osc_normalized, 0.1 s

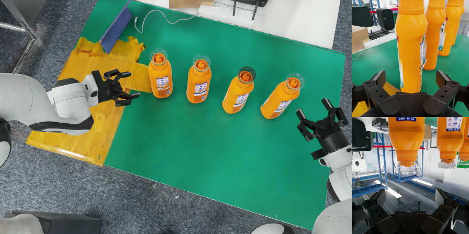R 605 -609 321, 82 58 -1, -58 82 0, 85. L 615 2 164, 57 -75 -33, -80 -61 -1, 85. Camera 169 -266 1223, 32 7 -95, 23 -97 0

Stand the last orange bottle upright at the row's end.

[0.000, 0.000, 0.000, 0.000, 0.000, 0.000, -1.00, 0.000, 0.000, 0.000, 0.000, 0.000, 0.000, -1.00]
